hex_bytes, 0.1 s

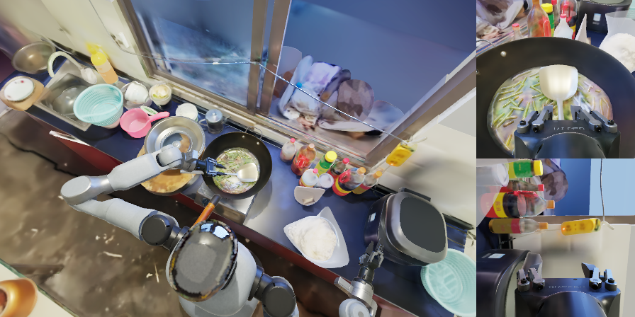R 554 1030 112, 53 11 84, 6 -99 9, 68. L -66 1133 456, 77 64 6, 6 1 -100, 30. Camera 1365, 0 91 42, 100 0 0

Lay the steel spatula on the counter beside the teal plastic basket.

80080080080080080054577A8018267FF7C0804B30
